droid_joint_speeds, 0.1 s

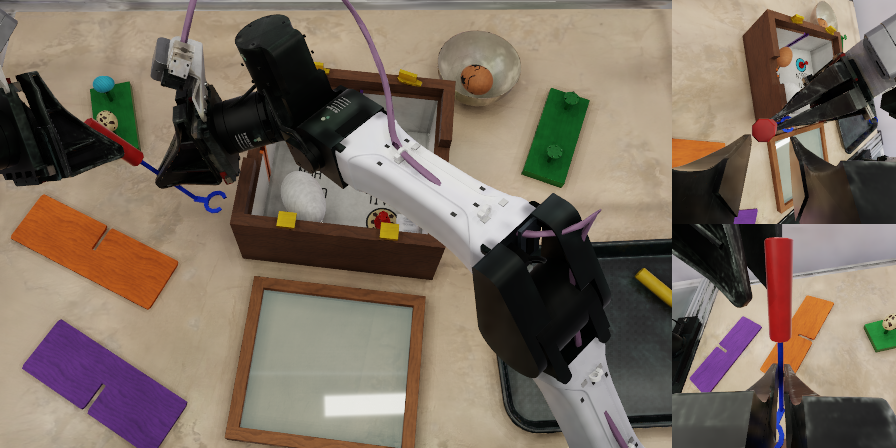R joints 43 133 115 -8 -54 -7, 353 194 188, -15 95 -26, 96 8 -25, 4. L joints 11 80 73 -39 46 -6, 352 250 253, 62 -60 -51, -26 -77 59, 36. Camera 0 2 855, 40 0 -92, -1 -100 0

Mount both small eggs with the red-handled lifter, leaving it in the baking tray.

[0.01, -0.02, -0.04, 0.01, -0.01, 0.02, 1.00, -0.07, 0.06, -0.02, 0.10, -0.04, -0.05, 0.60]
